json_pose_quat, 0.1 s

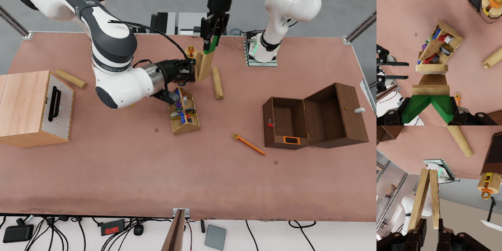R 398 35 414, -66 64 -39, -52 -77 -38, 22. L 356 109 452, 41 -10 -91, -69 61 -38, 61. Camera 836 32 936, -32 -1 -95, -2 100 0
{"right": {"position": [0.398, 0.035, 0.414], "rotation": [0.308, -0.822, 0.143, 0.457], "gripper": 0.022}, "left": {"position": [0.356, 0.109, 0.452], "rotation": [0.170, -0.417, 0.882, -0.135], "gripper": 0.061}}

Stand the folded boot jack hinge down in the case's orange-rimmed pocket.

{"right": {"position": [0.407, 0.047, 0.415], "rotation": [0.285, -0.814, 0.158, 0.480]}, "left": {"gripper": 0.021}}
